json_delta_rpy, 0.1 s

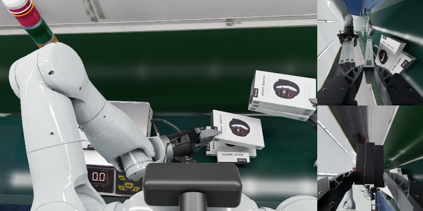R 332 -338 199, 56 83 1, 0 0 -100, 65. L 279 -86 132, 36 -87 -33, -13 30 -94, 22. Camera -3 9 907, 44 9 -89, 4 -100 -8

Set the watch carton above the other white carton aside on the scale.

{"right": {"grip": 0.31}, "left": {"position": {"x": -0.4, "y": 0.1, "z": -0.5}, "grip": 0.00}}
